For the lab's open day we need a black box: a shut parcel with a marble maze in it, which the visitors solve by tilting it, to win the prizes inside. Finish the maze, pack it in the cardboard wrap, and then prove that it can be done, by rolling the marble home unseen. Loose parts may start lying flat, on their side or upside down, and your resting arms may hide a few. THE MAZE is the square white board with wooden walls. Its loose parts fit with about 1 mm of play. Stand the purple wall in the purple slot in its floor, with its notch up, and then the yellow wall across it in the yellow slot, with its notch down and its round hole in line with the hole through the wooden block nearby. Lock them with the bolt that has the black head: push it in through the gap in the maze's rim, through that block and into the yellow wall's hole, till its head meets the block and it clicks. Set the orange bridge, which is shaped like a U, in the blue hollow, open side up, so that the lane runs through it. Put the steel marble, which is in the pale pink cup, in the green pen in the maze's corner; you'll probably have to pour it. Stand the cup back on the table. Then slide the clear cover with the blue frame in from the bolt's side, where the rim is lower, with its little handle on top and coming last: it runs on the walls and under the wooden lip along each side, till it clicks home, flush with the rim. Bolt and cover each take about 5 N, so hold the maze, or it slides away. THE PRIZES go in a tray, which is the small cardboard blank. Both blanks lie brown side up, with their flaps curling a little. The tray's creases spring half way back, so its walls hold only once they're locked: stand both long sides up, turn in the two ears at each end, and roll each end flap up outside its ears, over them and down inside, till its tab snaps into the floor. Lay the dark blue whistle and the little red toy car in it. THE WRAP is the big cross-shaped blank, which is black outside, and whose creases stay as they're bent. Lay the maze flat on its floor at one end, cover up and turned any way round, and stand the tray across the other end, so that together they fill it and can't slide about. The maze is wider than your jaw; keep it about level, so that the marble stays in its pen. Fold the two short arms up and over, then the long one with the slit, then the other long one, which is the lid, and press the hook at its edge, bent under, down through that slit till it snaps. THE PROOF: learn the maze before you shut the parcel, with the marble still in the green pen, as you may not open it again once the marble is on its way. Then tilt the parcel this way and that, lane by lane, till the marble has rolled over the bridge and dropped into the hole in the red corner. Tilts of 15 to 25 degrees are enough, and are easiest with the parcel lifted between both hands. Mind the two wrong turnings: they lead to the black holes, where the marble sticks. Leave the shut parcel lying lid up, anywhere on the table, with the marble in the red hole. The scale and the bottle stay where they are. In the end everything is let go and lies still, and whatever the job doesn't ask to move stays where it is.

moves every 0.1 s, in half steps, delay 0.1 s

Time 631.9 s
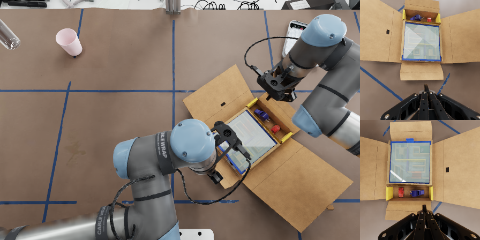C570 R576678341496600495438501578000 L519676279521598499560486421000

R644500499490504516500
R600500498493502511500
R556500499495502506500
R529502499
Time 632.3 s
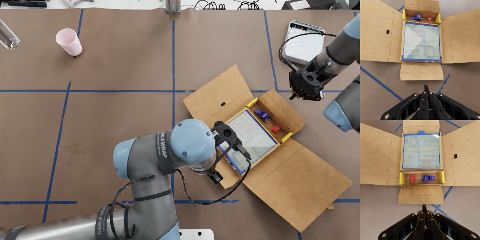C570 R594678341489599491439500579000 L519676279521598499560486421000

R515502500
R506502500
hold
hold
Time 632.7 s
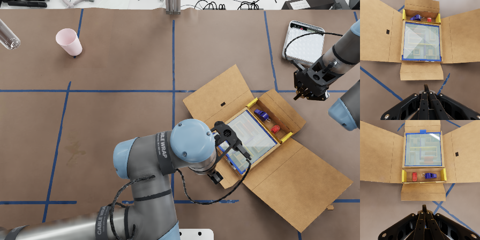C570 R597678341488599490439500579000 L519676279521598499560486421000

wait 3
R497512499 L499520498
R499526498 L499540496
R499550498 L499566498
R497572499 L497584499
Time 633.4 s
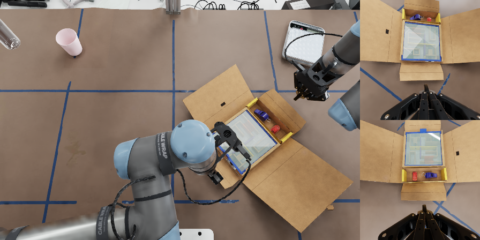C570 R597679341488599490439501579000 L519678279521598499560486421000

R497586499 L497598499
R497596499 L496602499
R497576499 L496580499
R497552499 L496556499
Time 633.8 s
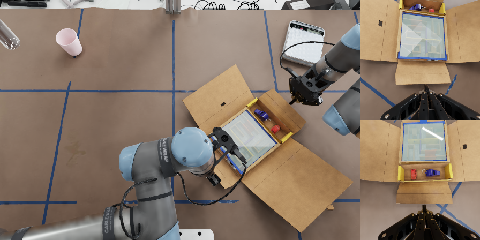C570 R597689341488599490439501579000 L519688279521598499559486421000

R497530499 L496534499
R497514499 L497518499
R492496496 L503498503
R487482491 L509480508
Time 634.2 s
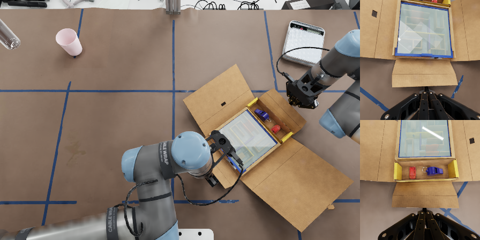C570 R597693340488599490439501579000 L519694279521598499560486421000

R481470487 L514466512
R478462484 L520454517
R477458480 L523448520
R475458480 L527446521
